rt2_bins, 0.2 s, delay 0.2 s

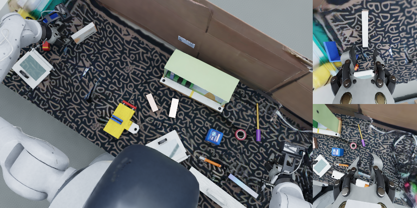R 399 -345 215, 60 16 -79, 26 -97 0, 24. L 399 584 106, 46 -19 -87, -38 -93 0, 47. Camera 185 14 1272, 14 9 -99, 53 -85 0

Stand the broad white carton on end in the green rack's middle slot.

0 128 128 128 128 128 128 202 134 126 117 128 128 128 155
